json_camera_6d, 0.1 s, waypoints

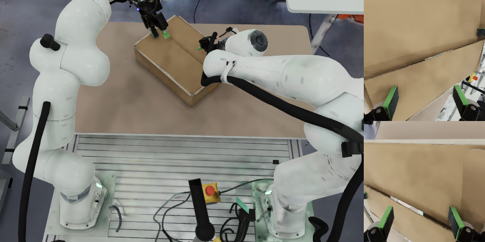R 95 -258 1220, -40 -5 91, 55 79 28, 87. L -82 -348 1250, 41 75 52, 54 26 -80, 87. Camera 1111, 0 -44 -90
{"right": {"position": [0.095, -0.258, 1.220], "rotation": [0.734, -0.613, 0.291, 0.546, 0.788, 0.284], "gripper": 0.087}, "left": {"position": [-0.082, -0.348, 1.250], "rotation": [0.736, -0.607, 0.299, 0.538, 0.258, -0.802], "gripper": 0.087}}

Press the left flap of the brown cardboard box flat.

{"right": {"position": [0.105, -0.286, 1.212], "rotation": [0.615, -0.715, 0.332, 0.637, 0.699, 0.325], "gripper": 0.087}, "left": {"position": [-0.076, -0.342, 1.258], "rotation": [0.737, -0.608, 0.296, 0.546, 0.275, -0.791], "gripper": 0.087}}
